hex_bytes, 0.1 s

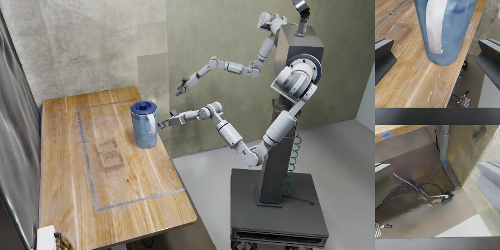R -76 1175 2144, -73 68 6, 9 0 100, 74. L -124 1009 1506, -59 54 61, 72 1 69, 74. Base. Camera 1288, 0 56 83, 100 0 0

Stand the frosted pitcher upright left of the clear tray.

8008008008008008000008008008008008008000008248367E1
